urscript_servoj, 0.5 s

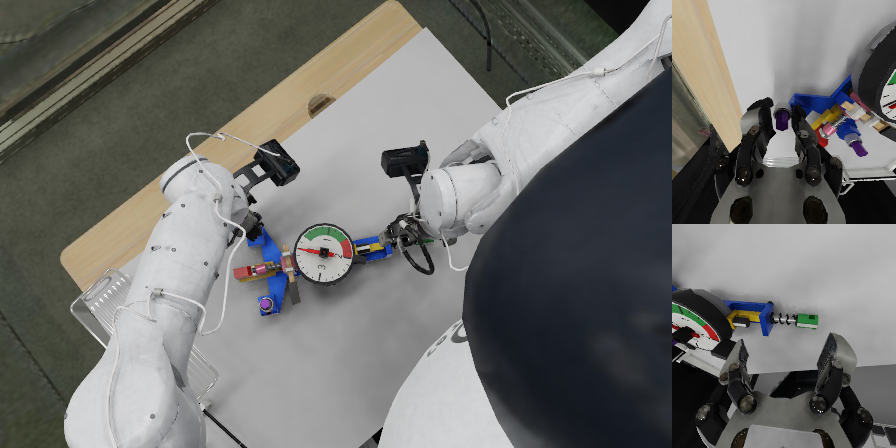R joints -21 -47 -26 -110 80 44 -28, 240 -117 81, 9 16 -98, -45 -87 -18, 100. L joints 23 -80 10 -49 42 -35 -41, 437 72 60, 1 -14 -99, -100 -3 0, 24. Camera 189 84 1082, 14 -12 -98, -63 -78 0
servoj([-0.3624, -0.8233, -0.4604, -1.9205, 1.4033, 0.7689, -0.4925]) # right
rq_move(43) # right
servoj([0.3992, -1.4029, 0.1697, -0.8585, 0.7342, -0.6188, -0.7134]) # left
rq_move(205) # left

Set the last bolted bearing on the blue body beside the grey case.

servoj([0.4169, -1.4138, 0.1764, -0.8427, 0.7431, -0.6018, -0.7074]) # left
rq_move(255) # left
